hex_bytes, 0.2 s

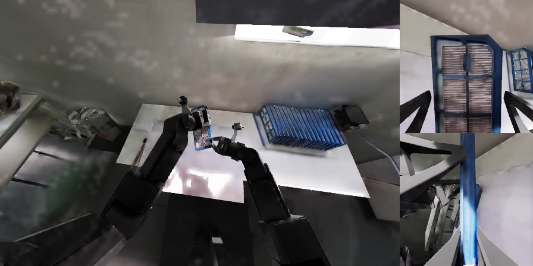R 31 492 226, -79 32 52, 48 85 21, 17. L -15 480 314, 42 73 53, 87 -50 0, 99. Base. Camera 634, -3 88 47, 100 3 0

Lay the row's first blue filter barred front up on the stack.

800800800800800800FFF7EF7E58128067F37F3011800800800
